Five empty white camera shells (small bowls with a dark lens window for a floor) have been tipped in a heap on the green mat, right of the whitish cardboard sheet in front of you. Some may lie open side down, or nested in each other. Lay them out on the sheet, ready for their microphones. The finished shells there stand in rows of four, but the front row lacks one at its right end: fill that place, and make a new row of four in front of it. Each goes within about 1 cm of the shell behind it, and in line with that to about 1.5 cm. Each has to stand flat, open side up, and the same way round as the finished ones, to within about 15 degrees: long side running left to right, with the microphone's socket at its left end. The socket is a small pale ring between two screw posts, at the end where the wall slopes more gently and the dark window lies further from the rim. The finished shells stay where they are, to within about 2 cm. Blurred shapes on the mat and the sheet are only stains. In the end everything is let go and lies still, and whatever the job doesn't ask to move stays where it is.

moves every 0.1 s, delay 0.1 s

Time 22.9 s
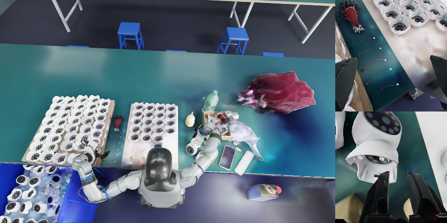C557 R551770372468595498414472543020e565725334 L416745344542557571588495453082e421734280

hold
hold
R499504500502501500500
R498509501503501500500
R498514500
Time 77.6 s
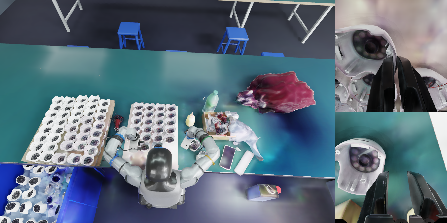C557 R542783373500600504415498552022e566722333 L459784363514599494401515506004e430732332

R506503499495505497500 L499504503
R505503499496504498500 L499503503
R505502499497504498500 L499503502
R506502499497505498500 L499503502
R506503499496505497500 L499503502
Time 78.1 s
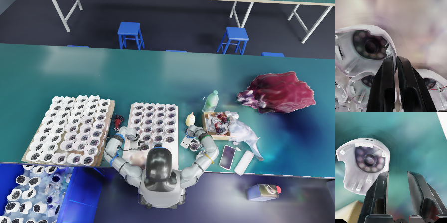C557 R544784373503600500418503557022e564723335 L459785363514599494401515506004e430733333

R506503500496505497500 L499503503
R506503499495505497500 L499503503
R506502499496505497500 L499503502
R506502499496505497500 L499503502501501502497
R507502499496505497500 L499503502
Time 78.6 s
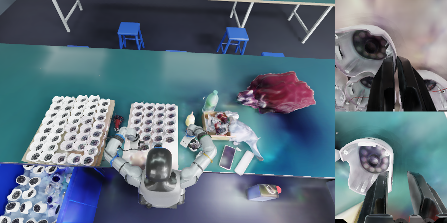C557 R546785373507600494421509561022e563723336 L459786363514599494401515506004e430733333

R505502499497504498500 L499503502
R504501499498503499500 L499502502
R503501499 L499501502
R502501499 L499501502
R502501499 L499501502
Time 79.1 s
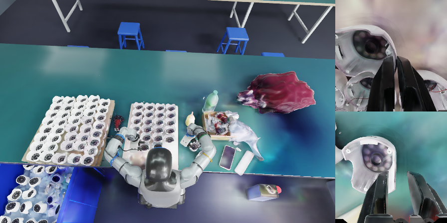C557 R547785373509599492423512563022e562724337 L459786363514599495401514507004e430734333

R502501498 L499501501
R502501499
hold
L498501501
hold
